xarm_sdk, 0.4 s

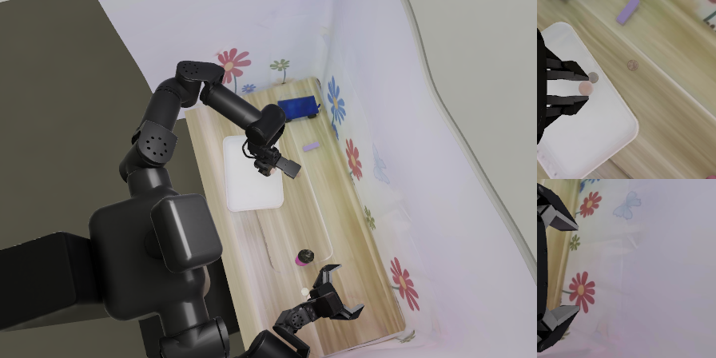R 419 -220 341, 93 16 -32, 15 -99 -3, 107. L 336 241 67, 8 -5 -100, -77 -64 -4, 25. Camera 190 -172 1430, 9 27 -96, 95 -32 0
right.set_servo_cartesian([419.1, -219.6, 341.0, -175.0, -71.1, 4.2])
right.set_gripper_position(850)
left.set_servo_cartesian([335.9, 241.5, 67.3, -177.9, -5.1, -50.6])
left.set_gripper_position(201)

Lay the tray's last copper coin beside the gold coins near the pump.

right.set_servo_cartesian([419.0, -219.3, 341.0, -175.1, -71.0, 4.3])
left.set_servo_cartesian([289.3, 146.0, 62.6, -177.6, -13.1, -45.4])
left.set_gripper_position(159)
